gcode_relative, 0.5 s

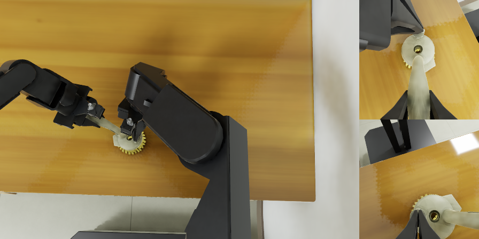R 440 -30 84, -64 20 -75, 32 95 -2, 2. L 471 64 115, -19 -52 -83, -94 35 -1, 22. Camera 243 -145 1019, 25 1 -97, 3 -100 0

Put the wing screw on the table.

T1 G91 G1 X-12.7 Y-42.1 Z-7.3 A0.1 B-0.3 C-20.6 S0.0
T2 G91 G1 X-12.5 Y28.0 Z7.7 A-3.1 B1.0 C9.8 S0.0
